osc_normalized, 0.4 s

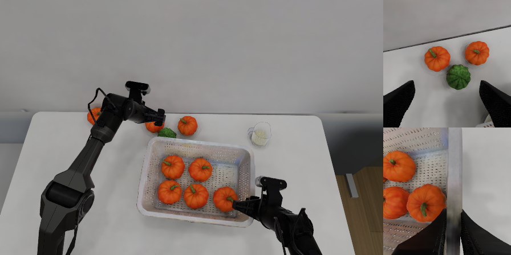R 263 -224 178, 49 23 -84, -6 -95 -29, 14. L 538 104 175, 41 -21 -89, -22 -97 13, 95. Camera 29 -49 1002, 50 1 -87, 4 -100 2

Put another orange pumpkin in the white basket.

[0.000, 0.000, 0.000, 0.000, 0.000, 0.000, 1.00, 0.109, 0.006, -0.217, 0.008, 0.013, 0.112, -0.91]
